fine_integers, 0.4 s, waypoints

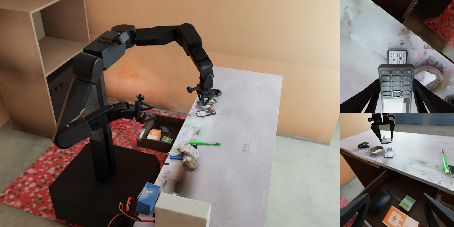R 288 -92 104, 76 57 -30, 58 -81 -8, 79. L 509 129 86, -6 -6 -100, -60 80 -1, 50. Camera 900 -1533 1167, -28 78 -56, 94 33 0
28765,-9236,10351,-21505,-6133,-15388,7884,50875,12873,8608,9662,-29086,558,5017

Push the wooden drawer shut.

19840,-9757,7398,-26079,-6229,-11949,7966,50468,12692,6968,9645,-28934,380,751
